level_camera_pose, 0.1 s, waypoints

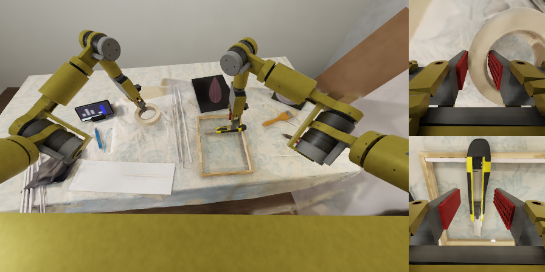R 126 611 476, 2 100 0, 8 0 -100, 48. L -316 605 571, 10 99 13, 77 1 -64, 28. Base. Head 0 55. Camera 684, -1 84 55, 100 1 0
R531653369502600500508500400048 L421651393510599513577501436028 B500500500 E500500

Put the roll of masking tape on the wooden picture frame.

R549650374496600502519503402049 L444651378511598514577501436000 B500500501 E500499
